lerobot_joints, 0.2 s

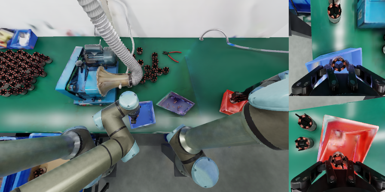R joints 31 -72 116 -135 -90 -49, 377 -622 40, 0 1 -100, 17 99 1, 50. L joints 33 -97 145 -138 -91 34, 278 65 44, 0 -1 -100, 100 1 0, 50. Camera 150 6 788, 32 0 -95, 0 -100 0
{"right_j1.pos": 30.5, "right_j2.pos": -71.8, "right_j3.pos": 116.3, "right_j4.pos": -135.2, "right_j5.pos": -90.1, "right_j6.pos": -48.7, "right_grip.pos": 57, "left_j1.pos": 33.0, "left_j2.pos": -97.5, "left_j3.pos": 145.1, "left_j4.pos": -138.2, "left_j5.pos": -90.6, "left_j6.pos": 33.6, "left_grip.pos": 57}

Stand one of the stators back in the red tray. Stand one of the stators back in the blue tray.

{"right_j1.pos": 30.5, "right_j2.pos": -71.5, "right_j3.pos": 116.3, "right_j4.pos": -135.4, "right_j5.pos": -90.1, "right_j6.pos": -48.7, "right_grip.pos": 40, "left_j1.pos": 33.0, "left_j2.pos": -96.8, "left_j3.pos": 145.3, "left_j4.pos": -139.0, "left_j5.pos": -90.6, "left_j6.pos": 33.6, "left_grip.pos": 40}
